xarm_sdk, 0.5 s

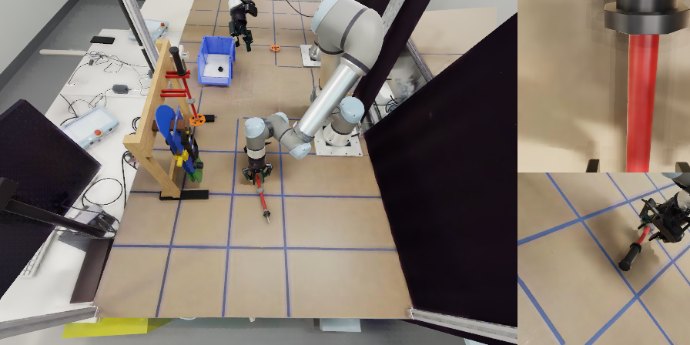R 516 76 306, -18 79 -59, 58 57 58, 87. L 430 661 25, -8 30 -95, -97 -24 1, 44. Camera 453 1085 914, -2 -47 -88, -100 -1 3
right.set_servo_cartesian([516.3, 75.9, 305.7, 135.2, -34.2, 163.6])
right.set_gripper_position(844)
left.set_servo_cartesian([430.1, 660.7, 25.0, 179.7, 17.9, -76.2])
left.set_gripper_position(428)

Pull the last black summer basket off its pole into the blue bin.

right.set_servo_cartesian([516.4, 75.9, 305.6, 135.2, -34.1, 163.6])
right.set_gripper_position(850)
left.set_servo_cartesian([430.4, 661.9, 19.1, 179.7, 17.9, -76.2])
left.set_gripper_position(39)
